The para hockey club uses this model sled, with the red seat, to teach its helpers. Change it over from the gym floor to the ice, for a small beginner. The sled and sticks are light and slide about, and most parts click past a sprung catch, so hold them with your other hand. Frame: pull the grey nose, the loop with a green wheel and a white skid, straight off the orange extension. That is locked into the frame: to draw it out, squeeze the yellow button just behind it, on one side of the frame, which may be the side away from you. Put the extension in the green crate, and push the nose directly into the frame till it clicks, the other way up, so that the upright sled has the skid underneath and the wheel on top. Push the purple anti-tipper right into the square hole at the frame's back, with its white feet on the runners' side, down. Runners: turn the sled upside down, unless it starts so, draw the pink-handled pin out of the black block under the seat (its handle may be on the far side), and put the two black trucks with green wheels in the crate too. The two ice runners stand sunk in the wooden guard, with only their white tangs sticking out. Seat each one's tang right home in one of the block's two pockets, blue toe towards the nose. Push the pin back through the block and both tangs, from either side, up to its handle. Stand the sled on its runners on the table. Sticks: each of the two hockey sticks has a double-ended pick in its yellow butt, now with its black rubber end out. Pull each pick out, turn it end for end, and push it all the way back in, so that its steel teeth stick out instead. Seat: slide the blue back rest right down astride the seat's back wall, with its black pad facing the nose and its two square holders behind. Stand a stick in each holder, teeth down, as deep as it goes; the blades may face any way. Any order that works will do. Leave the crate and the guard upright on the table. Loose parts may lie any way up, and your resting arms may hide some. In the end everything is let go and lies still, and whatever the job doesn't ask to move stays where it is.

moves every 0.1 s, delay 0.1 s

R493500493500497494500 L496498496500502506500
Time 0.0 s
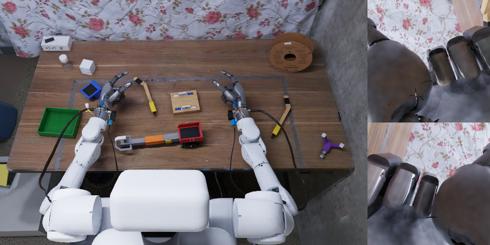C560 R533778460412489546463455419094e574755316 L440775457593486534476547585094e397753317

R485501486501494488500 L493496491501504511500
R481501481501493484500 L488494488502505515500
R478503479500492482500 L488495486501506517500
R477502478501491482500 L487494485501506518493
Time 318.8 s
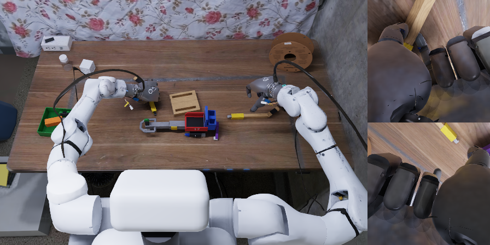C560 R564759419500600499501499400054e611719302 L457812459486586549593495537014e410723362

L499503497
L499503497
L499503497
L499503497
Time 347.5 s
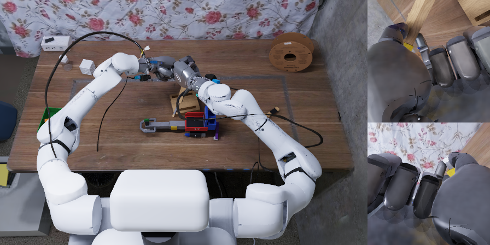C560 R504742453531527591592515464008e587733339 L498759445566551445523556579014e401719361

R498510495
R497513494
R497513494
R497512495
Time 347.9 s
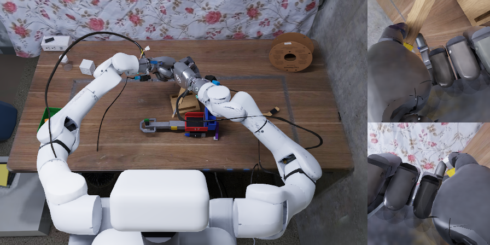C560 R504743452532526591592515464008e587733338 L498759444565551444523556579014e401719361

R497511495
R496511495
R496511495
R496511495
R496511495
R496511495
R496511495
R497508497
R498505499
R498506498497499499524
R498507497498499499524
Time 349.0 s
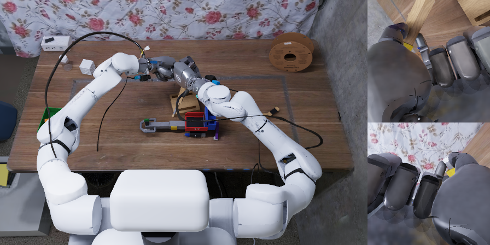C560 R504743452532527591592514464012e587733338 L498759445566551445523556580014e401719361

R498507498498499499515
R498505498 L501502497
R499504499 L501503497
R499502500 L500503497
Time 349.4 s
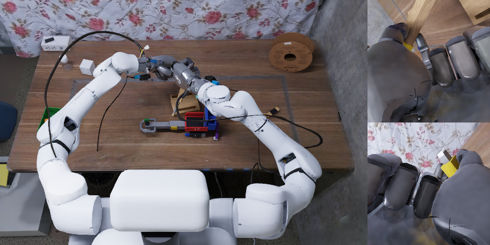C560 R504744452531528591592513464026e587733339 L498758445566551445523556580014e401719361

L500503498
L501502498
L501502499
R496496486500500501500
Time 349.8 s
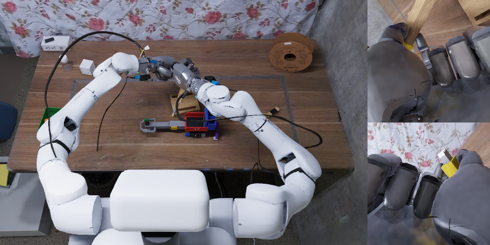C560 R504745452531528591592513464026e587733338 L498759445566551445523556580014e401719361

R492491472499500502500
R491491474
R496493480497499507500 L486495497496499497490
R501495481494500511500 L472490494493498493490
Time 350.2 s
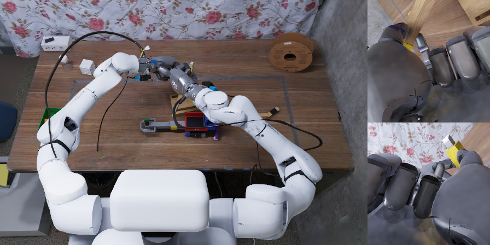C560 R500743442529533590592516465026e588734336 L497758444567548443525557578014e399719360

R503495485495500510500 L470492498494497494490
R504495490495500510505 L470493497494497493490
R505497491494500510505 L468489494492498491490
R506497492494500511500 L462490496492497492490
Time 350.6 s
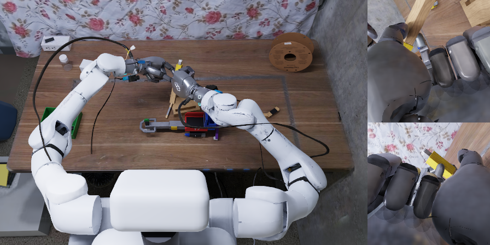C560 R501742436523545587589526463030e591735331 L485753441573534441530562572014e394719356

R504497496497500507500 L475494499495497495490
R505498496496500507500 L476494498495497495490
R504498492494500510500 L471490494492498492490
R507497492494500511500 L463490495492497491490
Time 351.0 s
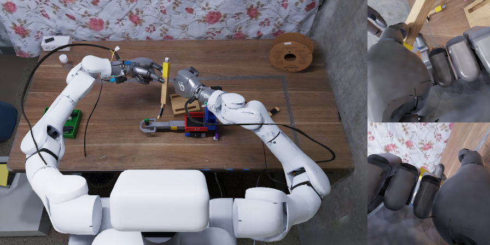C560 R502741433515553583586535462030e593736327 L475748439577521440534565567014e389720352

R506498491493500512500 L463491495491496490490
R507498491492500513500 L464491493490496490490
R506498493494500511500 L471494495491496493490
R508498492493501512506 L472493494490496491490
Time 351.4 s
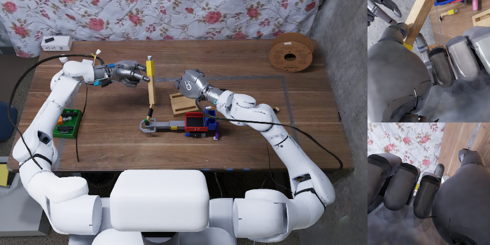C560 R503741429504563577580545459030e595737321 L462744437582503442541568561014e384721347

R507498488491500515506 L470490491488496487490
R508498488490500516505 L469493491487495487490
R509499488490500516500 L473495490487495488490
R508499488490500517500 L480496489487496487490
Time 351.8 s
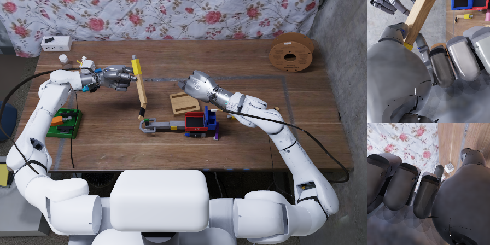C560 R504740423487573567569555453037e597738314 L451739433583477449551569551014e380723342

R508499488490500517500 L484497488487497487490
R508499487490500517505 L489498488487496487490
R507499487490500516505 L491498488487496487490
R507499487490500516505 L496501486487497487490
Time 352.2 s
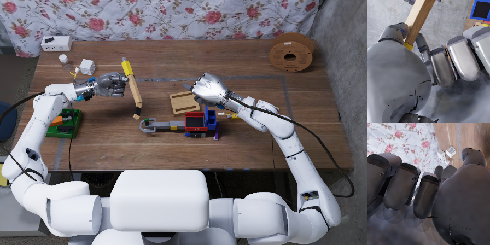C560 R506740417468577556555563445041e597740306 L447735429578452460563566542014e378727335

R507499487490500517500 L499502487486496487490
R507500486489499517500 L503502486486496487490
R506500486489499517500 L505503485487497487490
R506499487490500517500 L509505485487497487490
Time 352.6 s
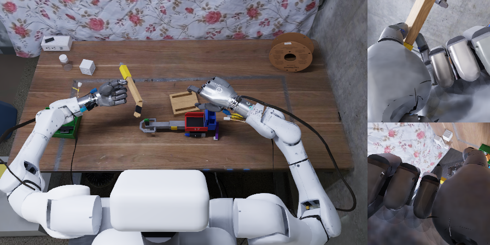C560 R508739411449574543540565436043e596742300 L447734425567430475574559534014e376731326

R506500487490500516500 L512506486487497487490
R506500486490499516506e499502484 L518507485487497487490
R506499486490499517506 L522507485487497487490
R496508493492500513500 L528508484487497486490
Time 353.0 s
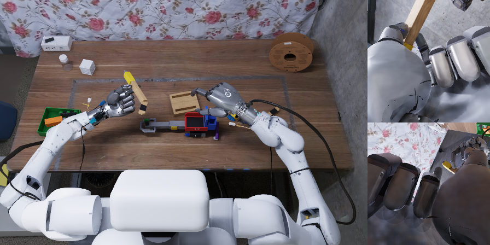C560 R509739405431565532526563427048e595745294 L453736421553416493582549528014e378738316

R486516500494500509500 L532509484487497486490
R488512501496500505500 L535510485488498487490
R496503501 L536509486489498487490
R501498502 L528507489492498490490
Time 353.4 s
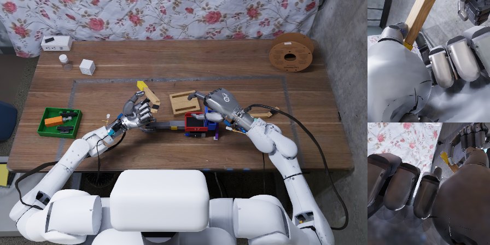C560 R505743405426561529520561423048e592747293 L466739416536407510589538525014e384747308

R501498501 L528507489492498492490
L531508492491497491490e520516487
L535508489491498490490
L536510488491499490490
